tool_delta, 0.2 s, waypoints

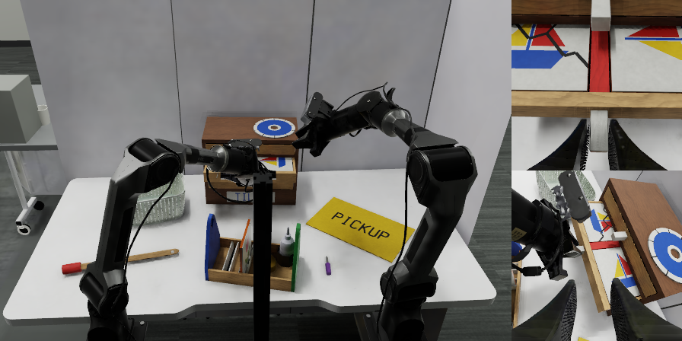R 108 549 1009, -69 57 45, 29 -35 89, 26. L -17 706 1064, 3 69 72, 100 -1 -3, 14. Camera 870, 0 54 84, 100 0 0

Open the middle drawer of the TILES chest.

R500500500500500500499 L467501475501498500493
